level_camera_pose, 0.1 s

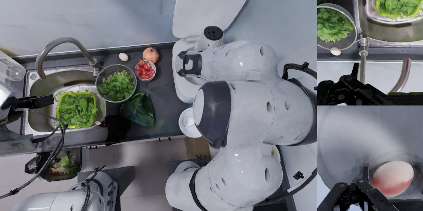R 199 871 418, 1 100 7, -97 -1 24, 62. L -383 528 151, -3 89 45, -99 3 -12, 88. Camera 913, 0 97 24, 100 0 0
R550718355501600507403499524062 L404632288497589545401503488088

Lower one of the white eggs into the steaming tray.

R550717354501600506403500525063
